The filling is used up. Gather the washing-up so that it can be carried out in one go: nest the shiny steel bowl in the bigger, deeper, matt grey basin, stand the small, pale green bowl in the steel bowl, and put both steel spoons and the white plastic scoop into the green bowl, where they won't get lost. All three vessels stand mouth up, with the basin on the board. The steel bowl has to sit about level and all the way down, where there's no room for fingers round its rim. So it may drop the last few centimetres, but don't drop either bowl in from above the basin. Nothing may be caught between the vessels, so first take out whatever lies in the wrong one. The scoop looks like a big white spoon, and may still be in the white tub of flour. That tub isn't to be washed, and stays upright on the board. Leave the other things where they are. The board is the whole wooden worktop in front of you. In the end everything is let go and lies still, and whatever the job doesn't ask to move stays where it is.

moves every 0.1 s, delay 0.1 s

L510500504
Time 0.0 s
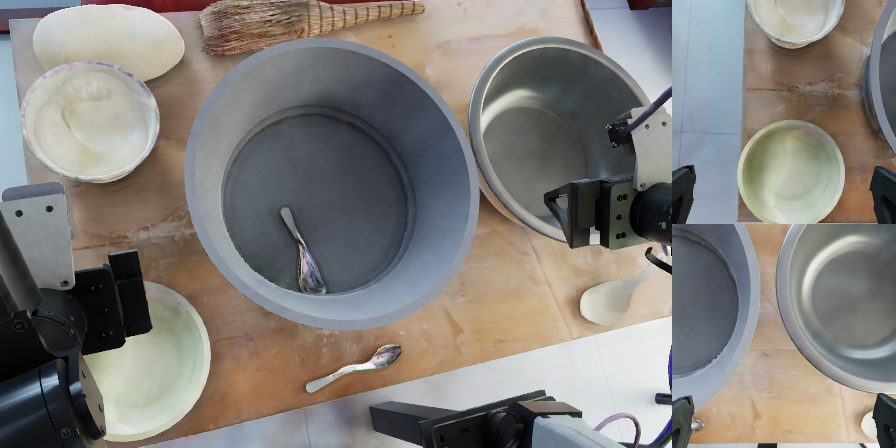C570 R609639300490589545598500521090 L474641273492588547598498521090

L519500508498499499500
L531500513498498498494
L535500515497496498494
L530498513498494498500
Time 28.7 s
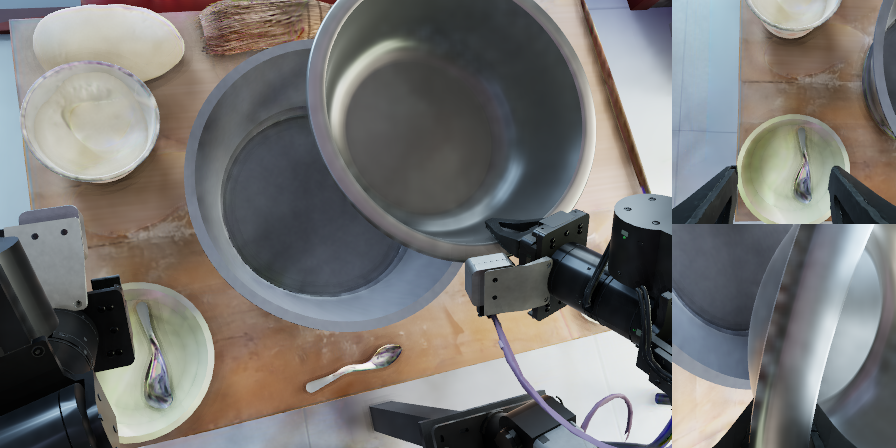C570 R580645288464576554473436572017 L476646270492588547598498520047

R467513489498490498490
R466519492498490497490
R472521497497493497490
R484532501495497495490
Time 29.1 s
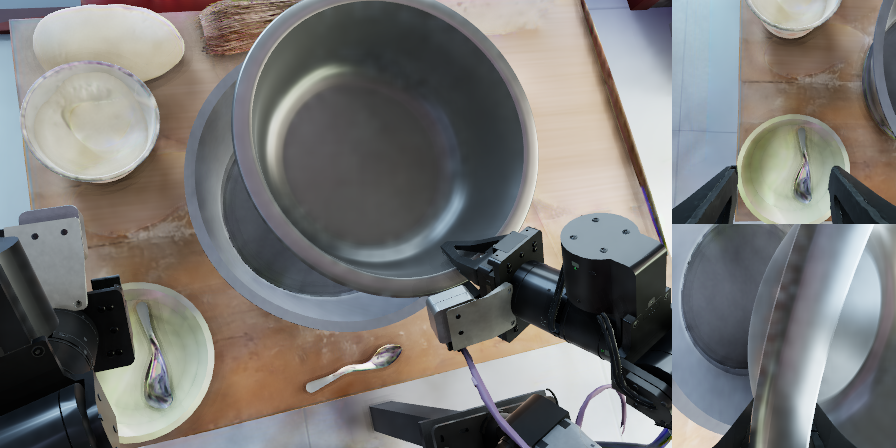C570 R568647282455577546461437567017 L476646270492588547598498520047

R495541504494501494490
R500549505493503494490
R502551505492504493490
R502537505494504495490
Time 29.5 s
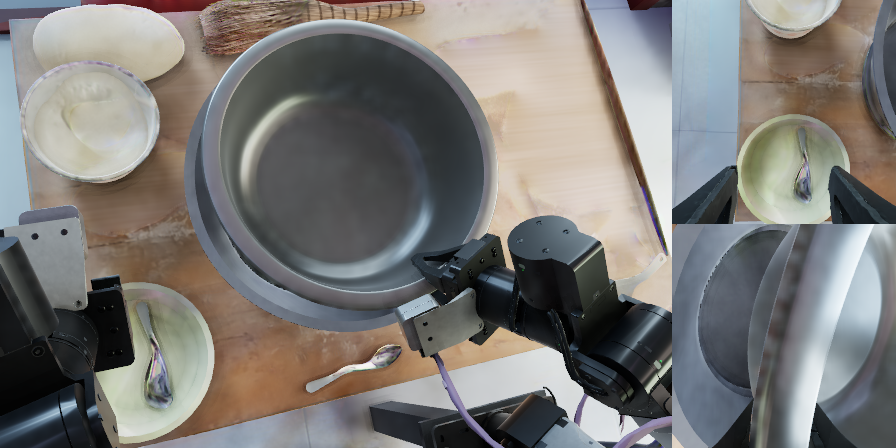C570 R565659281457581539455443569017 L476646270492588547598498520047

R501530505496503496490
R501525506497503497490
R500526506497503497490
R502527504496503496490
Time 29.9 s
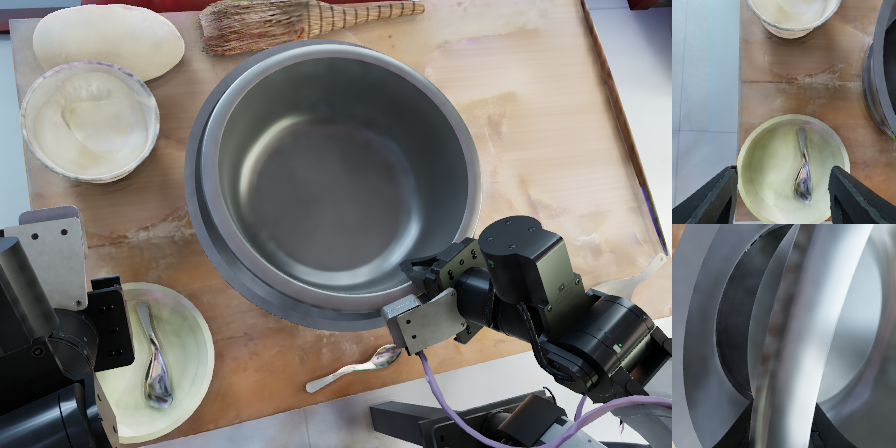C570 R564667281459584536454447572017 L476646270492588547598498520047

R504523502496503496490
R504521501496503496490
R504519501496503496490
R504519501496503496490
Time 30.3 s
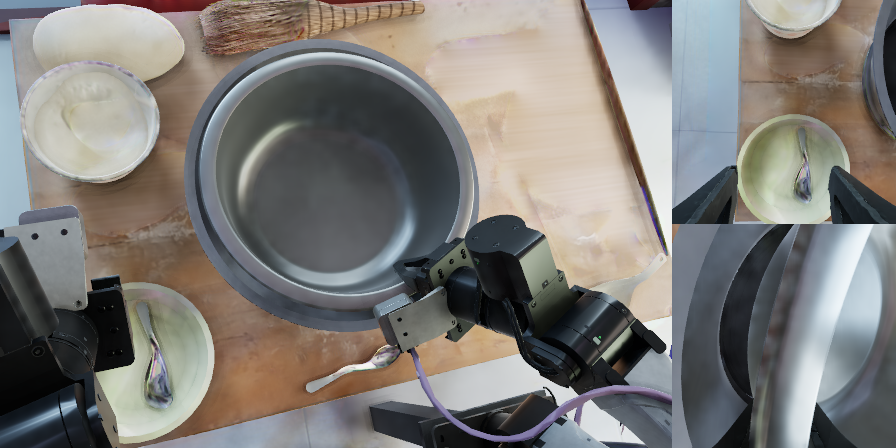C570 R564671281460585534454449572017 L476646270492588547598498520047

R505521500495502495490
R506521499495502495490
R506522499495502495490
R506520499495503496490
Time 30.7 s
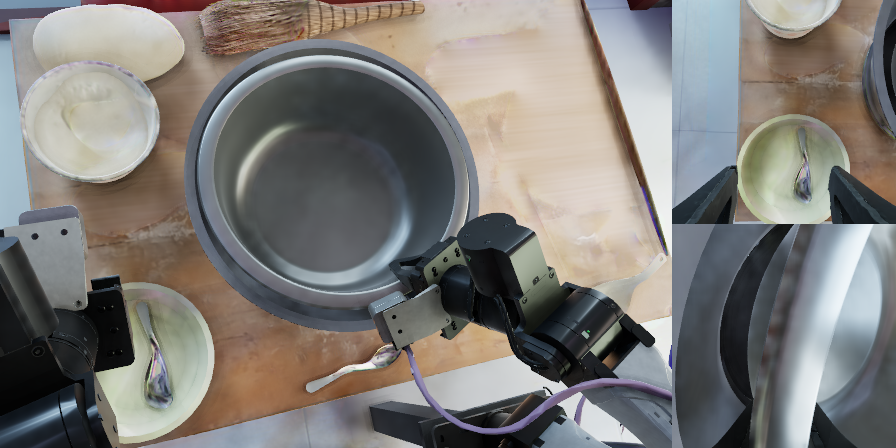C570 R564674282461586533453450573017 L476646270492588547598498520047

R506516499496503496490
R506513499496503496490
R506512499496502496490
R506512499496502496490
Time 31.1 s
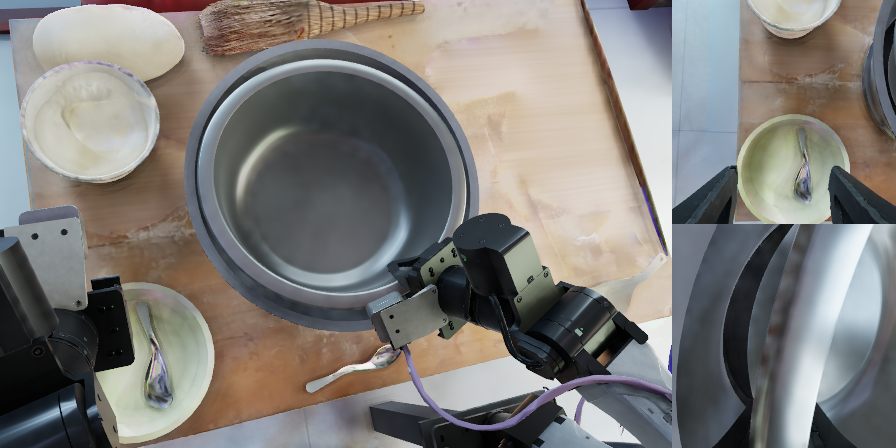C570 R564675282462586533453451573017 L476646270492588547598498520047

R506512498496502496490
R506511498497502497490
R506509497497502497490
R505506498498501497490
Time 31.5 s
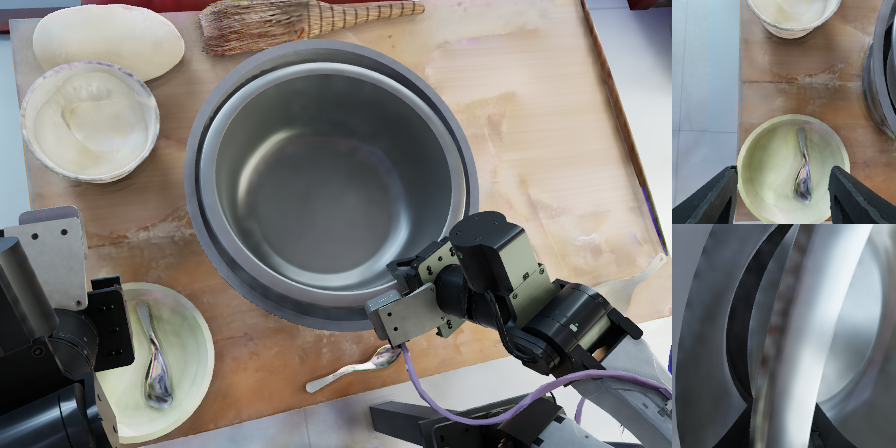C570 R564677282463587532453453575017 L476646270492588547598498520047

R503503499
R503501499
R503500499
R502500498
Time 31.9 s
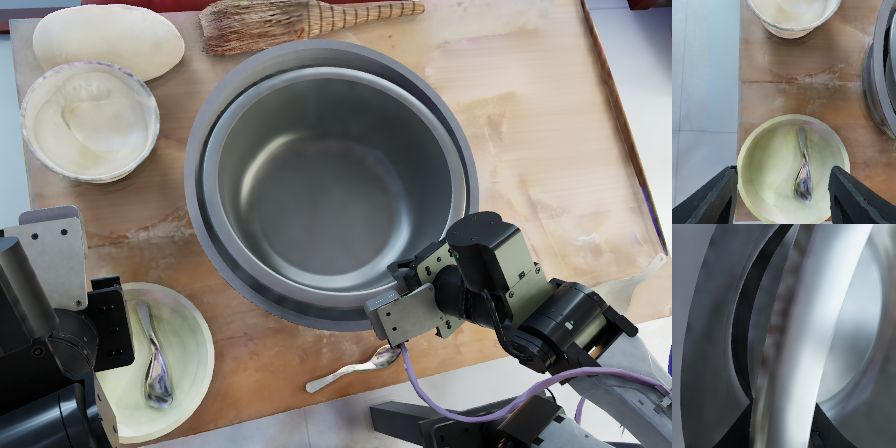C570 R565678282464588531453454576017 L476646270492588547598498520047

R502500498
hold
hold
hold
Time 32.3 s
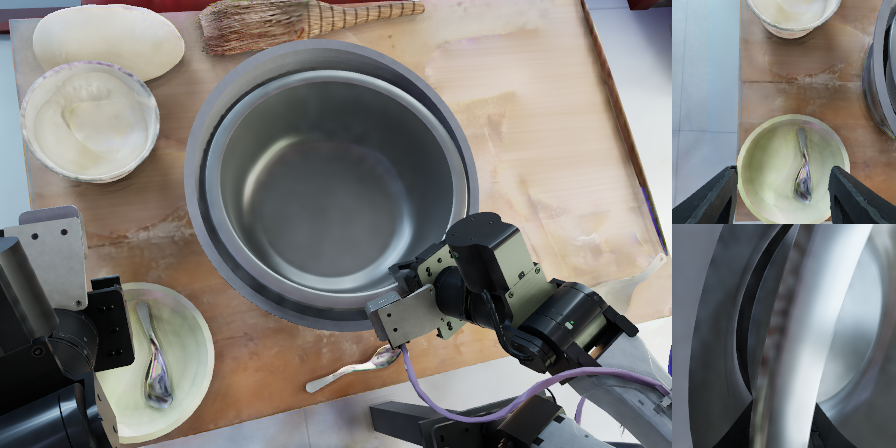C570 R565678282465589530453456576017 L476646270492588547598498520047

R499498500
R499498501
R497497503501500501514 L499509493499496497500
R495496505501500502506 L498517486498492495500
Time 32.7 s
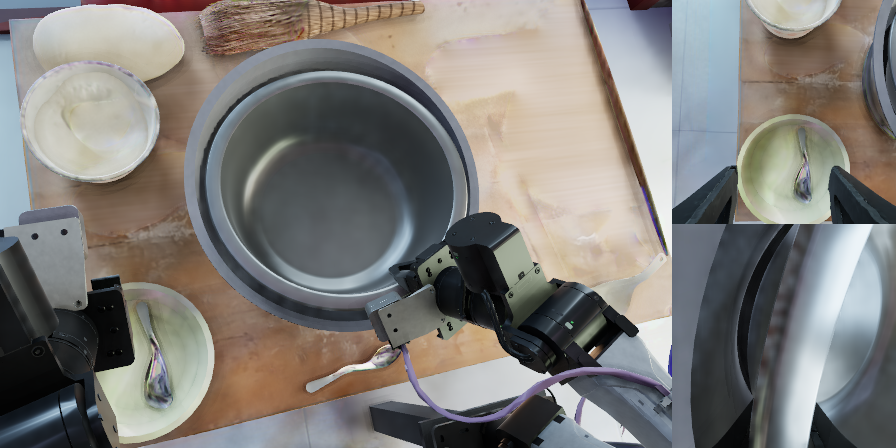C570 R565679281466589530453456576017 L476646270492588547598498520047

R496494504501500502511 L498529478496488492500
R500496500 L499534473496486491500
R500496500 L500527479498488492500
R502496497498500499505 L500527480499487491500
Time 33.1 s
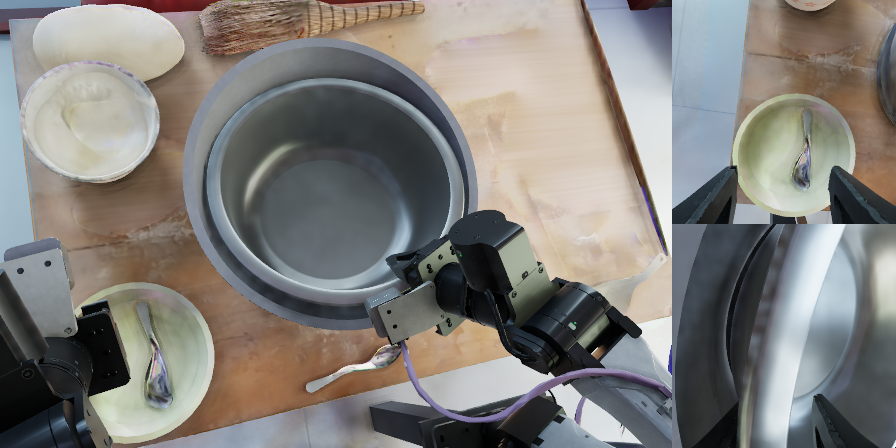C570 R564676283464587533454452575029 L474654263492591541595494532047

R504495495498500499505 L500529480500487490500
R505495494 L500530480500487490500
R508496491497500498500 L501532478500487490500
R510498488496500497500 L501532479501487490500
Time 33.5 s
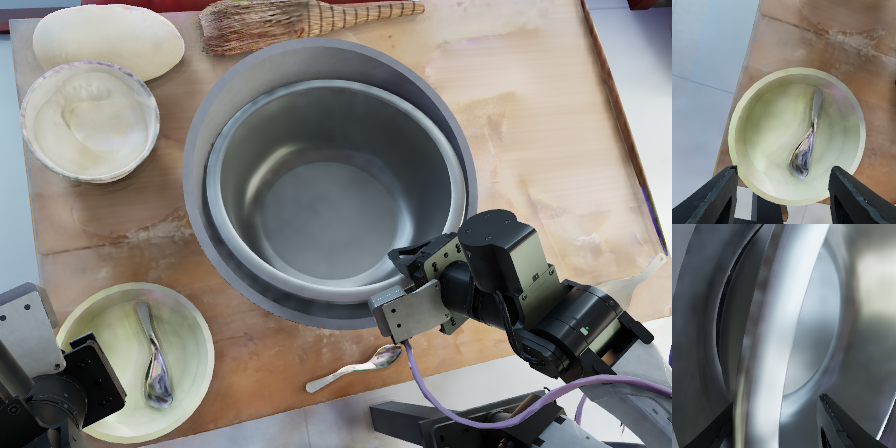C570 R564672284461585536455449573034 L473663255494593537588488546047

R511500486495500496500 L501531480500488490500
R513501483493500495500 L501531479501488490496
R516503480492500494500 L501532479502488489500
R517505478491500493500 L501532479502489490500
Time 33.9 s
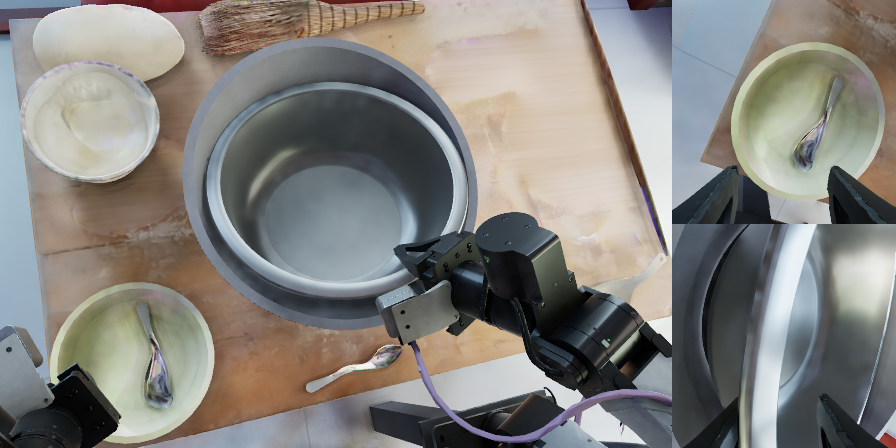C570 R564667284458582540457444571034 L471673247497594535578480559044

R519498475490500493500 L502532479502490490500
R520491474490500492500 L502533480503491490500
R519492475489500492500 L503529483503493491500
R523500480486507492500 L504526485504495492500
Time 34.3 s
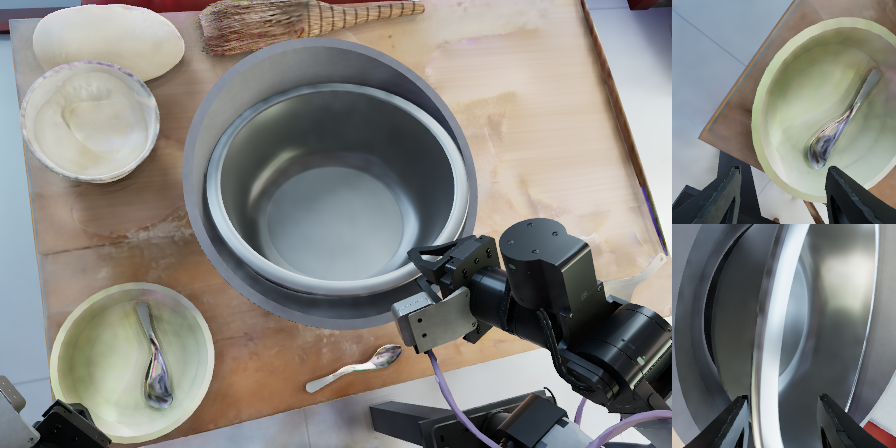C570 R565659282457580542458441569034 L470683238501594535564473572043

R529515484481514491500 L504524487504496493500
R534527485475521490505 L504519491503498494500
R535529486473524491505 L506511497503501496500
R534527486473526492500 L506504503503503498500
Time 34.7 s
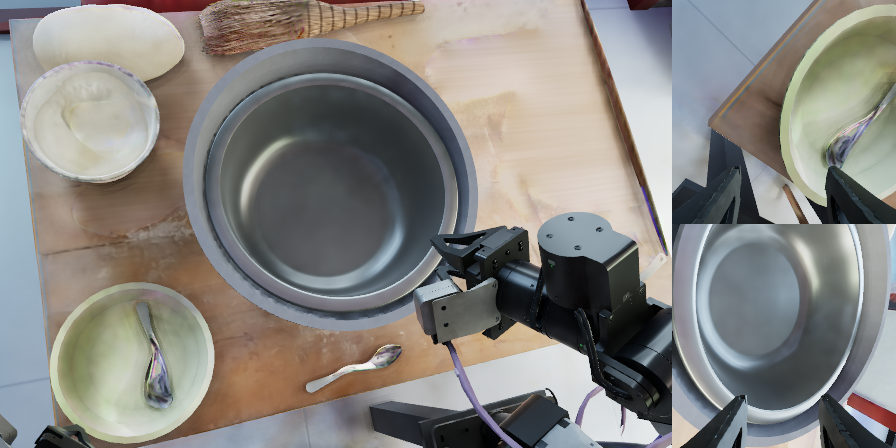C570 R569651284459579546469441574037 L469689233503593536556468577043

R534526486473527494500 L507503503503503498500
R534526485473527495500 L508504503502503498500
R533526485473527496500 L508504502502502498500
R532525484473526497500 L507503502
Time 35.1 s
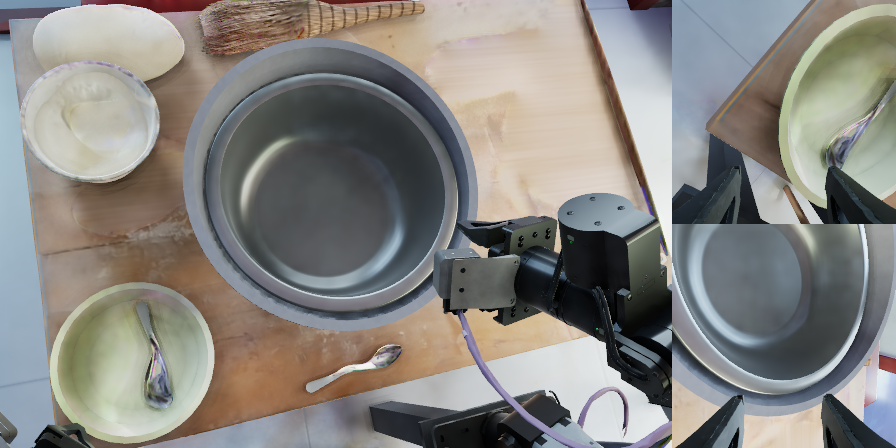C570 R576649287467582548492447585038 L469690234504593537557467575043

R531524484473526498500 L505501501
R530523483473526499500 L503500501
R528523483473526501500
R527523482474526502505
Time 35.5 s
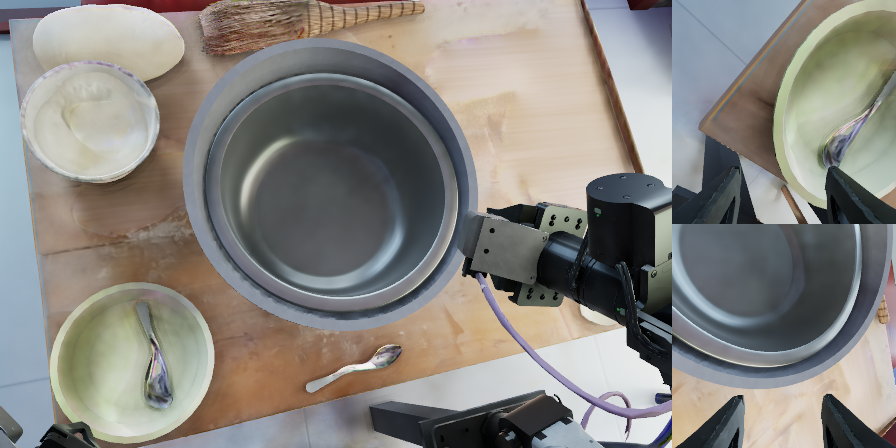C570 R583647290474584548517455588038 L470690234504592539557466575043

R525523482474526503505
R523523481474525505500
R522522481475525506500
R521522481475525507500
